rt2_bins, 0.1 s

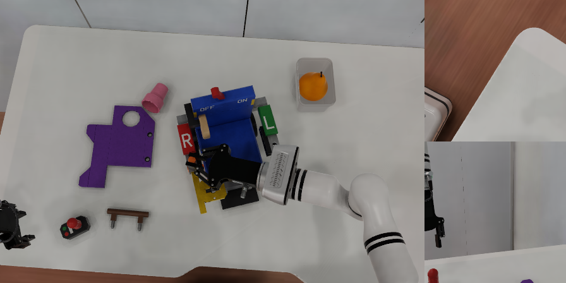R 360 57 146, 26 93 -27, 96 -27 -1, 14. L 231 391 111, 5 -7 -100, 88 48 0, 47. Camera 160 18 920, 30 1 -95, 2 -100 0

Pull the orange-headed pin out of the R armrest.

0 128 128 136 128 128 128 255 128 128 128 128 128 128 56
